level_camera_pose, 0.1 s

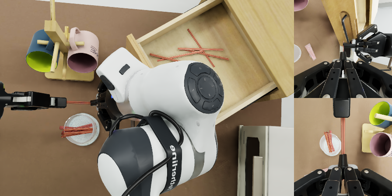R -55 679 53, -49 87 -1, -1 0 100, 3. L -131 650 51, 86 50 1, 50 -86 0, 3. Camera 1010, 9 99 10, 100 -9 0
R486670263451587499499500600003 L467662263586550501550414500003

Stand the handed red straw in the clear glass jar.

R486670263451587499499500600023 L467663263586550501550414500000
